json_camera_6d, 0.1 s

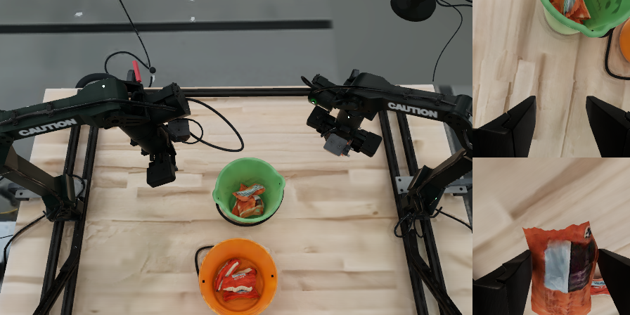R 267 -37 1037, 2 41 91, -85 -47 23, 49. L -140 6 876, 31 45 84, 17 84 -51, 36. Camera 1040, 0 -39 -92
{"right": {"position": [0.267, -0.037, 1.037], "rotation": [-0.524, 0.782, -0.337, -0.851, -0.472, 0.229], "gripper": 0.049}, "left": {"position": [-0.140, 0.006, 0.876], "rotation": [0.936, -0.298, -0.186, 0.167, 0.843, -0.511], "gripper": 0.036}}

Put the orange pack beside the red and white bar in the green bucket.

{"right": {"position": [0.237, -0.038, 0.989], "rotation": [-0.620, 0.720, -0.312, -0.785, -0.560, 0.267], "gripper": 0.006}, "left": {"position": [-0.140, 0.006, 0.876], "rotation": [0.936, -0.298, -0.186, 0.167, 0.843, -0.511], "gripper": 0.036}}
